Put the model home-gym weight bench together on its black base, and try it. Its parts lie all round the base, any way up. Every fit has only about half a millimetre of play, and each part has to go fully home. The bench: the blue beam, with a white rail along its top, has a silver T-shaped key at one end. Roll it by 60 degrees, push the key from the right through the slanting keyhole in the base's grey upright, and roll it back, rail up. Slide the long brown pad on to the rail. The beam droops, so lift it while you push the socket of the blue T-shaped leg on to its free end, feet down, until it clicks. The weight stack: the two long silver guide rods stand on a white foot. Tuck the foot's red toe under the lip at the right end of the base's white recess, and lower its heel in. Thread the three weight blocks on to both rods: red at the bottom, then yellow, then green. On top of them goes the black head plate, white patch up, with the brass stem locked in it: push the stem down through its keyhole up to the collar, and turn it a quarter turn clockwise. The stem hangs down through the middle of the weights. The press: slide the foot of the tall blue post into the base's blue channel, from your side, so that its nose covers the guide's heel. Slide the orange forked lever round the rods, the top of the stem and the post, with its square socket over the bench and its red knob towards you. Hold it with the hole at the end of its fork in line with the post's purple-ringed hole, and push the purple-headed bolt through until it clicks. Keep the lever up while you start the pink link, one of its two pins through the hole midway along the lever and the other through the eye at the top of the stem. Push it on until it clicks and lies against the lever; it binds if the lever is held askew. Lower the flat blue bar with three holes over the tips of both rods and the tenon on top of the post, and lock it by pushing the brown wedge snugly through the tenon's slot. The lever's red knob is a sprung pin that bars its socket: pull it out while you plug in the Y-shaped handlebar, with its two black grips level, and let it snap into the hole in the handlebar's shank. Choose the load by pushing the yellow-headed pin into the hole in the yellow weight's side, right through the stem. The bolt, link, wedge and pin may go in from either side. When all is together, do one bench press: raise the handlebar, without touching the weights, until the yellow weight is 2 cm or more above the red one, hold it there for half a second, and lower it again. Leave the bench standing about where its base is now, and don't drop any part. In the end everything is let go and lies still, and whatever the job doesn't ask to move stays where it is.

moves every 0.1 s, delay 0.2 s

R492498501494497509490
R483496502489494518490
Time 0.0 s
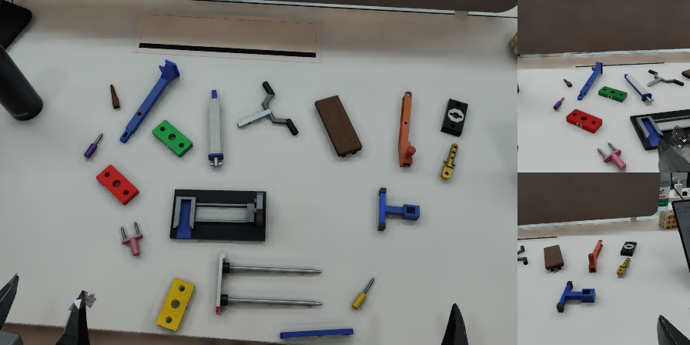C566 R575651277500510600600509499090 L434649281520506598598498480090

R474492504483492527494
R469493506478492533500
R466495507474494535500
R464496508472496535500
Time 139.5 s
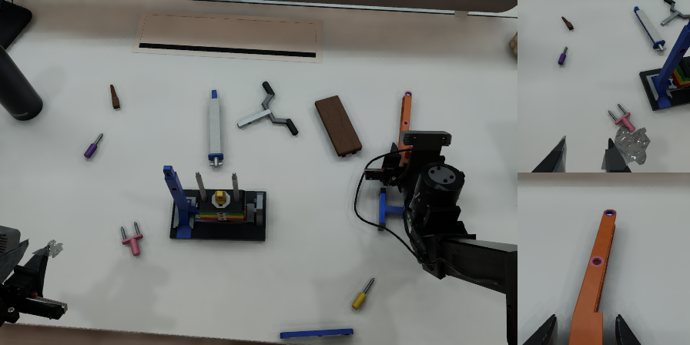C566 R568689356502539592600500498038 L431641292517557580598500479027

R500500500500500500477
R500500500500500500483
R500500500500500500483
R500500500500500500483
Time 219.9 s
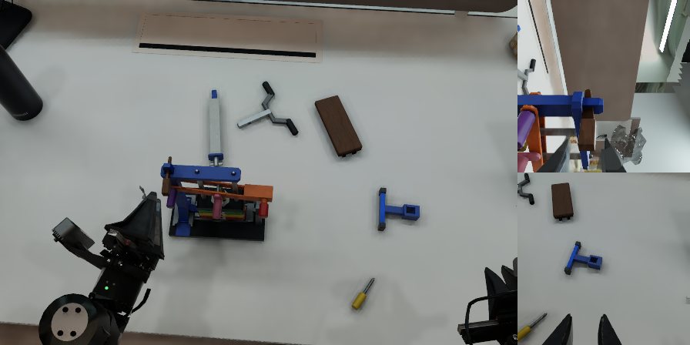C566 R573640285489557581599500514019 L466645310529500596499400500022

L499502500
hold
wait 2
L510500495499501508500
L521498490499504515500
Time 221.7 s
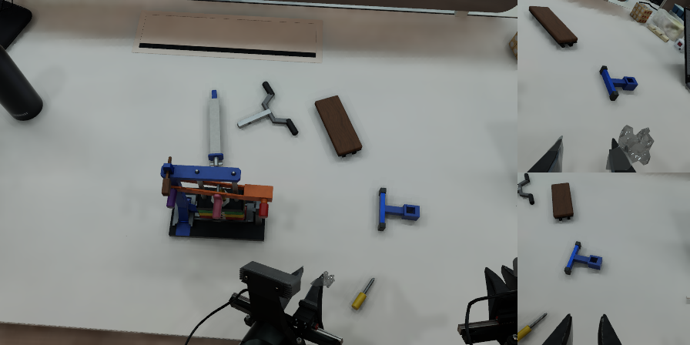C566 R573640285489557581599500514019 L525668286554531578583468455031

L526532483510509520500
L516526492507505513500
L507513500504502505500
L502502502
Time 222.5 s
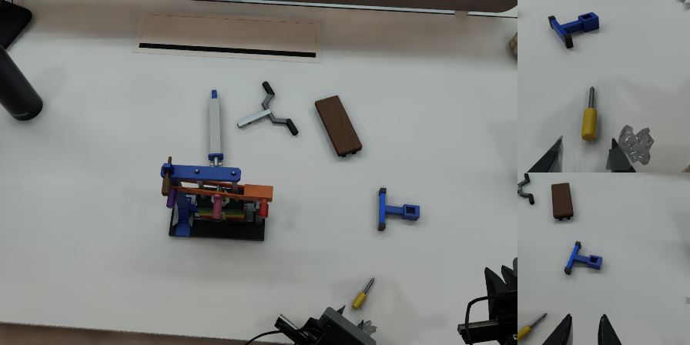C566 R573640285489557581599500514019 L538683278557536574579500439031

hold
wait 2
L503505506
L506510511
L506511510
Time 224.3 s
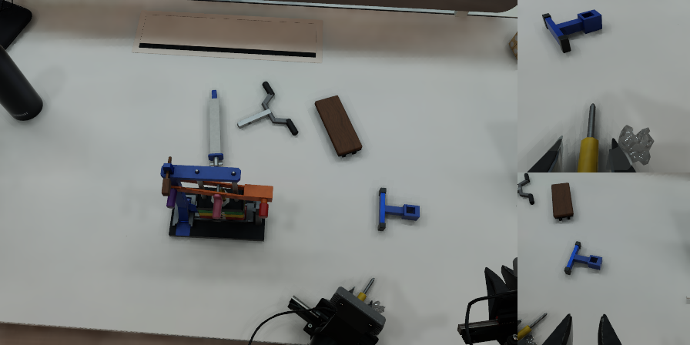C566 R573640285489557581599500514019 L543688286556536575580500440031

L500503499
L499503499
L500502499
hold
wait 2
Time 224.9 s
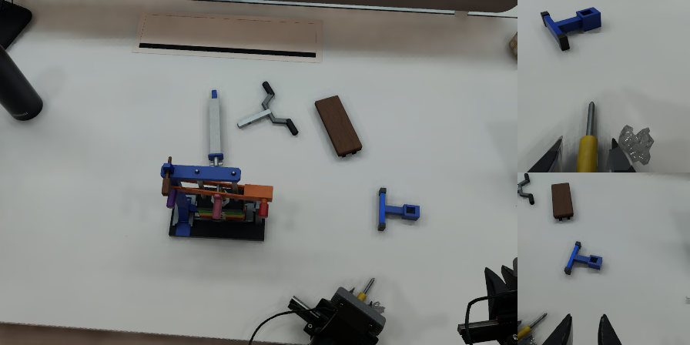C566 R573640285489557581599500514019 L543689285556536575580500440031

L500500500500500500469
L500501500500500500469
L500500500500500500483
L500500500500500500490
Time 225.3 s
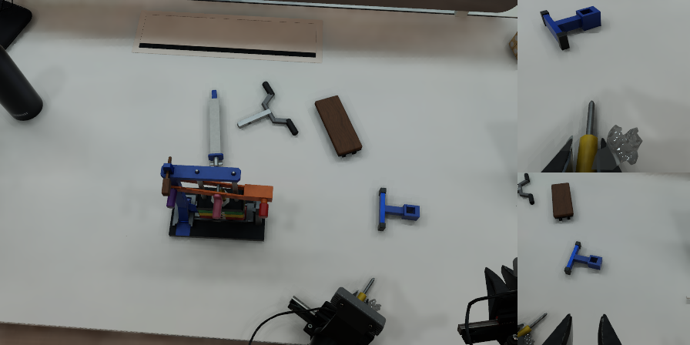C566 R573640285489557581599500514019 L543689285556536574580500440011

L500500500500500500490
L500500500500500500490
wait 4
L495488503500498499490
L490476505500496499490
L469470513501489499490
L451471520502483499490
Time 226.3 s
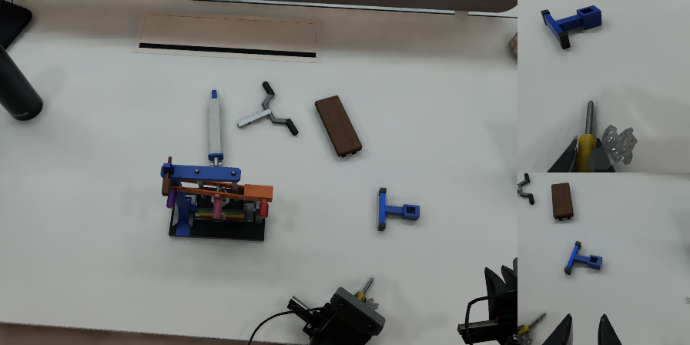C566 R573640285489557581599500514019 L541686285555537575580500441011

L434485523503478499490
L428493522503476498490
L426496519504476497490
L427494516505476497490
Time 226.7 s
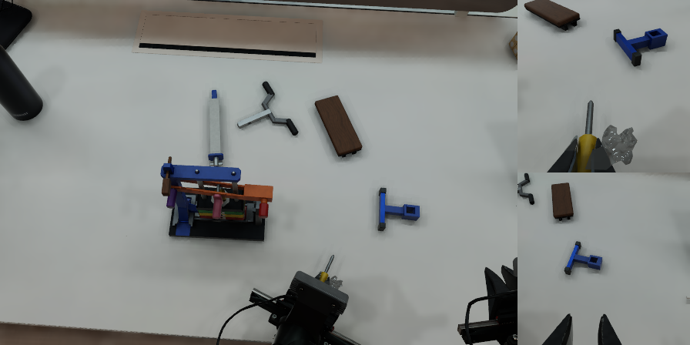C566 R573640285489557581599500514019 L519681293535535587592502462012

L431493514505477497490
L435494514505479497490
L452494516504485497490
L467495518504489498490
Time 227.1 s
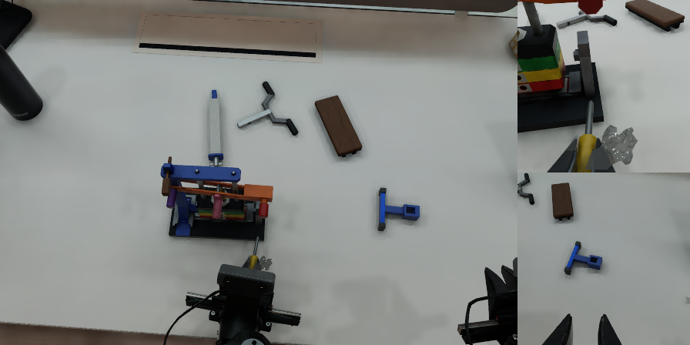C566 R573640285489557581599500514019 L493680299510531595599502489012

L485494512503495498490
L494496504
hold
hold
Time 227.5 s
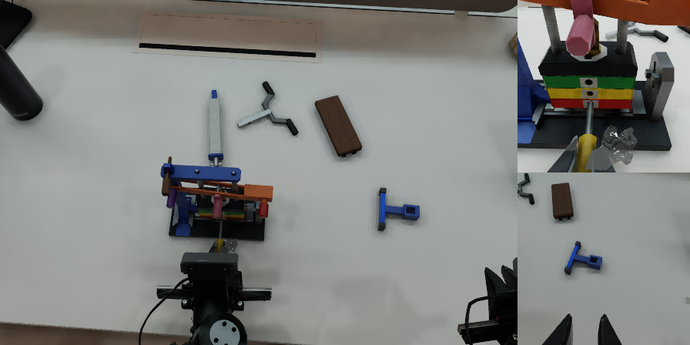C566 R573640285489557581599500514019 L485679304502528596600499498012

hold
L498499502502500500490
L497498504503500500490
L498499506
L500499506
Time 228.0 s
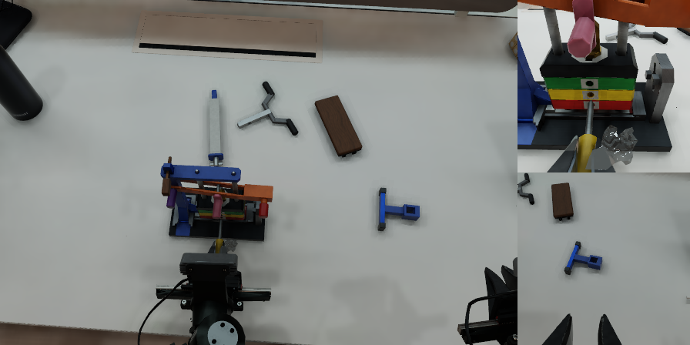C566 R573640285489557581599500514019 L485679305502526597600499498012

L501499504
hold
hold
hold
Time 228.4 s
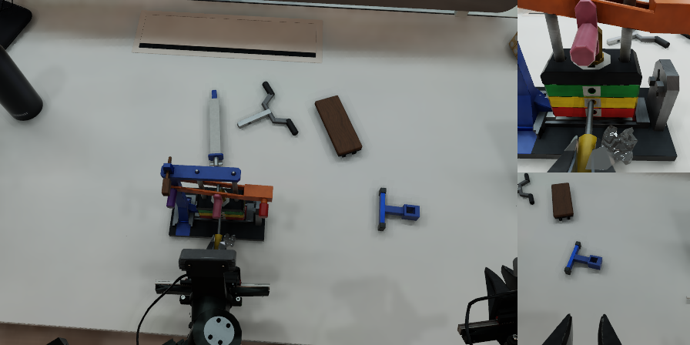C566 R573640285489557581599500514019 L484678306502525597600499498012

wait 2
L500501500
hold
L500500503
L499500506
L499500507
L499499508
L499499506
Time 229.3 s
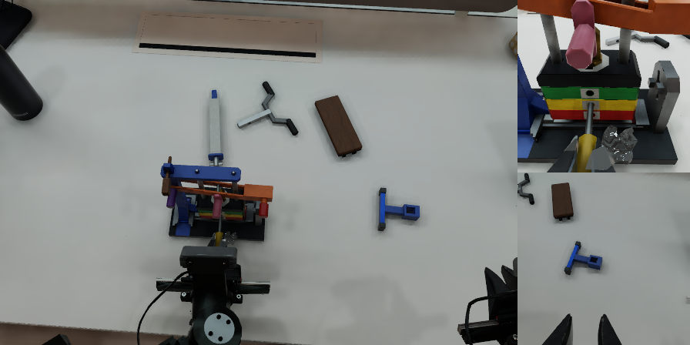C566 R573640285489557581599500514019 L485679308503525597600500497012

L499499507
L499499508
L499499507
L499499506
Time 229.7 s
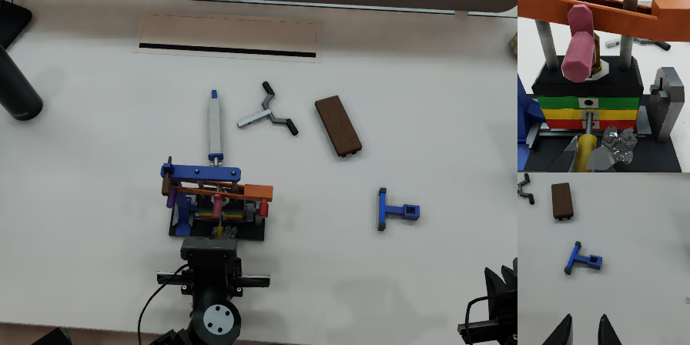C566 R573640285489557581599500514019 L485679311503525597600500497012

L499499507
L499499506
L499499506
L499499507
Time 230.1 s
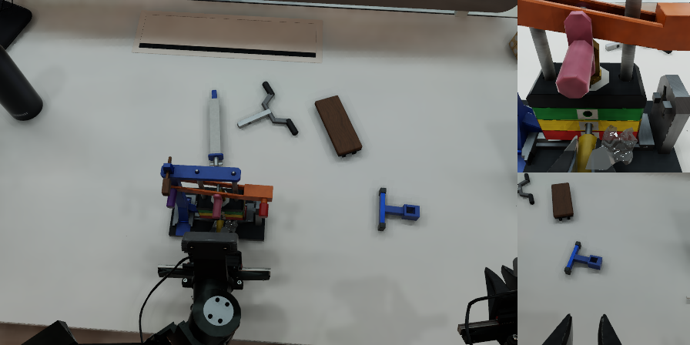C566 R573640285489557581599500514019 L485679313503526597600500497012

L499499506
L499499505
L499499506
L499499504
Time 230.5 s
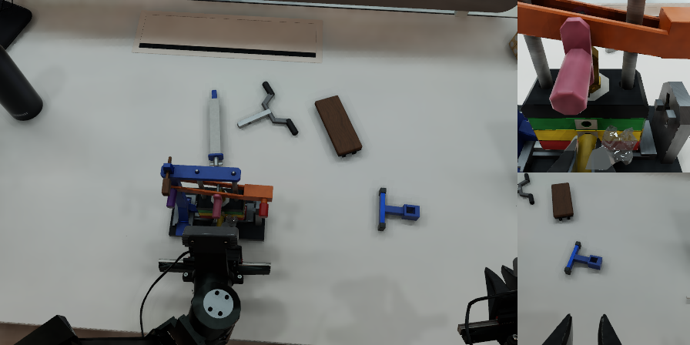C566 R573640285489557581599500514019 L485679315503526597600500497012

L499499503
L499499503
L499499503
L499499503
L499499503
L499499503
L499499503
L499499501
L499499500
L499499500500499500514
L499499500500499500512
L499499500500500500509
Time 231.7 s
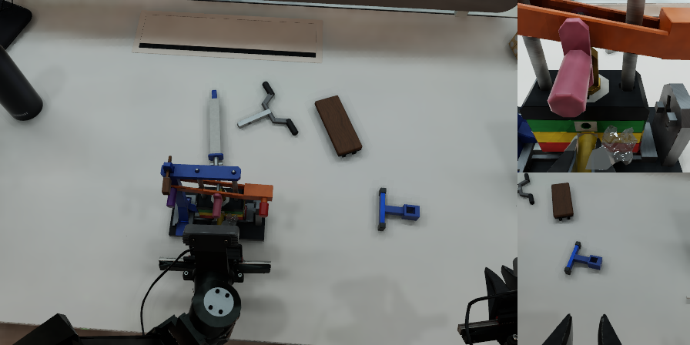C566 R573640285489557581599500514019 L485679315503526597600500497013

hold
hold
hold
L500498494
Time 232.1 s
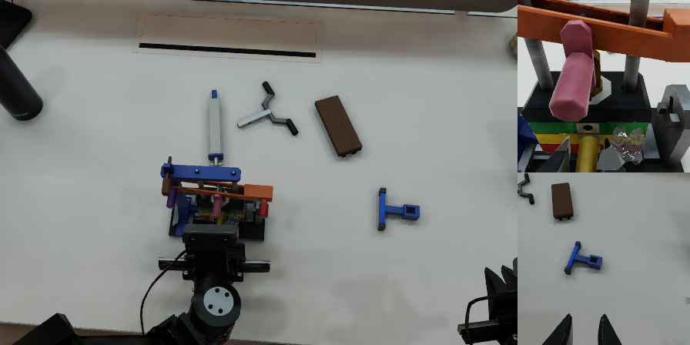C566 R573640285489557581599500514019 L485679315502526597600500498022

L501497489
L501497487
L500498491
L498499494
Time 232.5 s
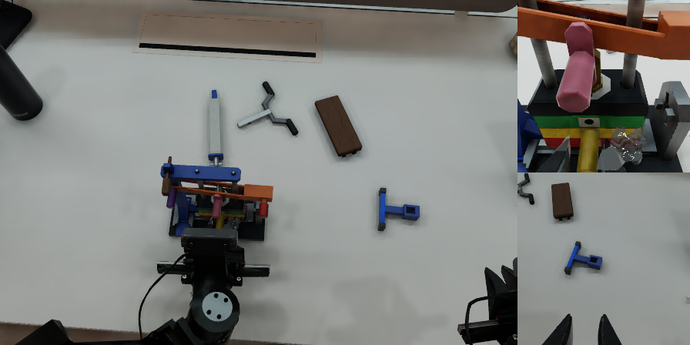C566 R573640285489557581599500514019 L485677312503525597600501497022

L498499493
L499499492
L500498492
L499499492
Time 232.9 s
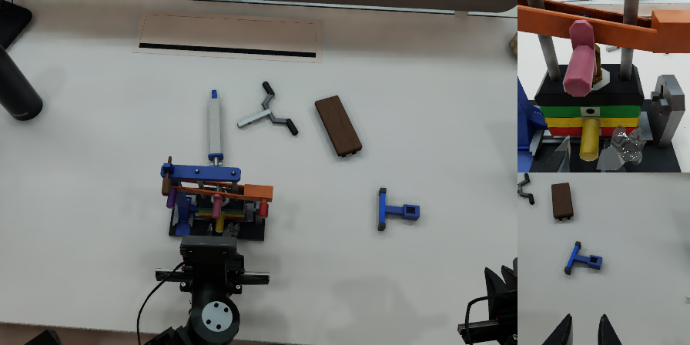C566 R573640285489557581599500514019 L485677310503525597600501497022

L499500495
L499500498
hold
hold
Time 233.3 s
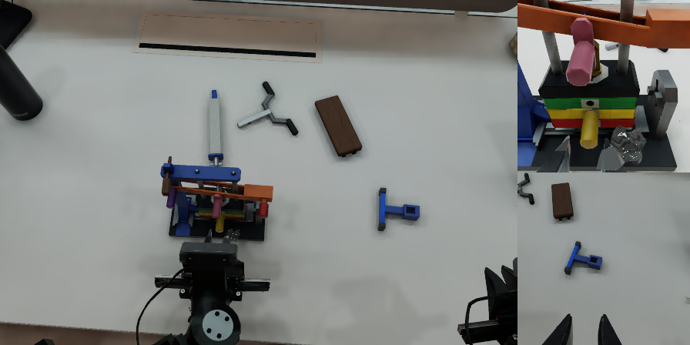C566 R573640285489557581599500514019 L485676308503525597600501497022

hold
hold
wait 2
L502488494
L504475489
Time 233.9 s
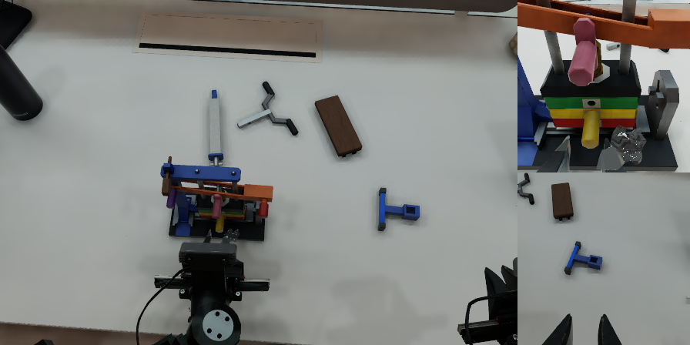C566 R573640285489557581599500514019 L484676308502525597600501497022

L505456487498501501478
L503445487497502503478
L496437486496502503491
L490438483495503505500
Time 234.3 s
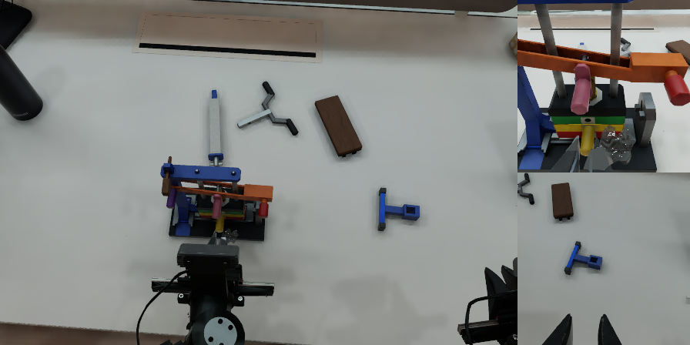C566 R573640285489557581599500514019 L486659303504525597600499496000

L481439487492505507500
L475441492490507509500
L478457520485514511500
L485474544480520513500
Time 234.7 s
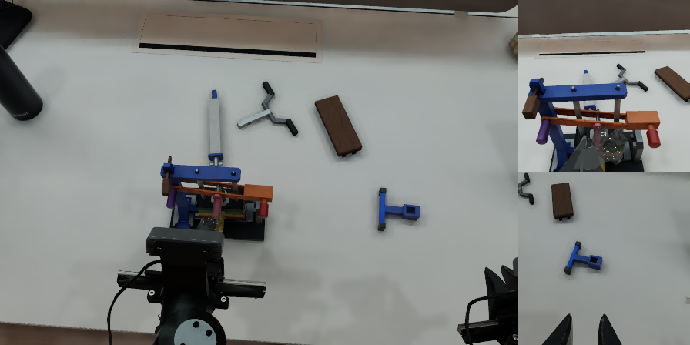C566 R573640285489557581599500514019 L480632299508531595600502491000

L493498560481522510500
L499513564485522506500
L499524565490519503500
L498524565494517500500
